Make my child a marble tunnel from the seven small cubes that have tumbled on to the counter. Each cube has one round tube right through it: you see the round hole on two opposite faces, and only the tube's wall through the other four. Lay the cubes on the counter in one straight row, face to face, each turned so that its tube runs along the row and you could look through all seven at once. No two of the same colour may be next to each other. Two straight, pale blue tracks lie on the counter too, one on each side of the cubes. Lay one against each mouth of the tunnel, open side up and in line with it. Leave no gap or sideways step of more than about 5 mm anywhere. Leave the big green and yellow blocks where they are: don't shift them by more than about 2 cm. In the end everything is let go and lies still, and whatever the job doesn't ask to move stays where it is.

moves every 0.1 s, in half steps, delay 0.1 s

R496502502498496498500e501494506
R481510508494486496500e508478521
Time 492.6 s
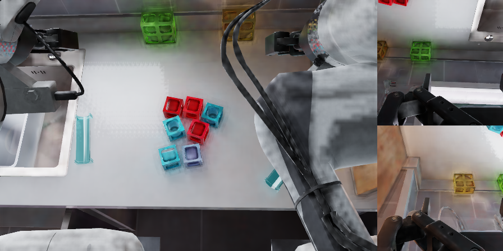C567 R541635339501589546400501502088e557586191 L431631342502587550400502500088e442589191

R458522519489470491500e518454548
R429536530481450484500e527428581
R402548542476434480500e530404619
R377564552472420478500e525388657
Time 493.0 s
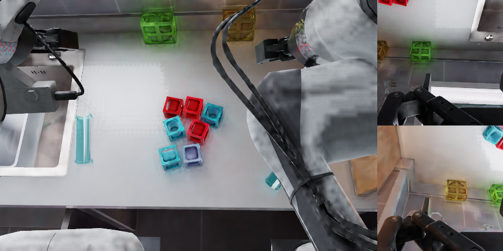C567 R533640339498592540402506483088e560581197 L431631342502587550400502500088e442589191

R361582556468408475500e512384688
R347600553466400473500e494392712
R341616547466398475500e475408727
R338628536466398477500e456428729
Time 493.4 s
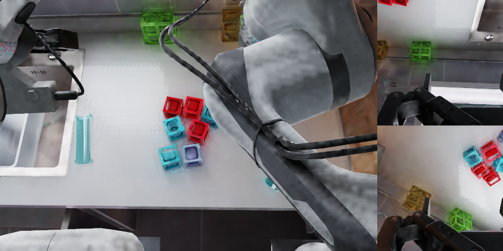C567 R513654343495597524421511440088e561568219 L431631342502587550400502500088e442589191

R345632525468402479500e441452722
R358630516471410482500e431474701
R377618510477420486500e429492673
R401596508481436490500e436504637
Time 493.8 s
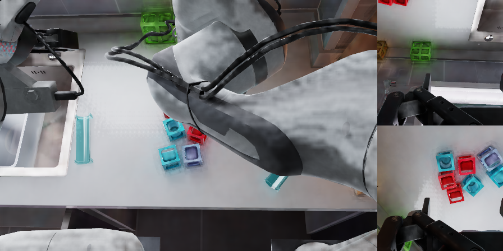C567 R492674342498600506457504410088e555561245 L431631342502587550400502500088e442589191

R431564510488454495500e452508594
R460530517494472498500e471506556
R482506521500484500500
R492492519502492500500
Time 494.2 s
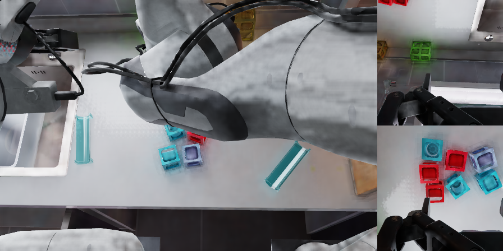C567 R484684341500600499474499404088e549562258 L431631342502587550400502500088e442589191

R497486516504494500500
R499488514
R499488512
R499490510
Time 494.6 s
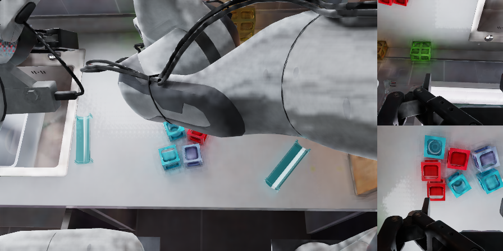C567 R484683342500600500475500403088e549562259 L431631342502587550400502500088e442589191

R499494506
hold
hold
hold
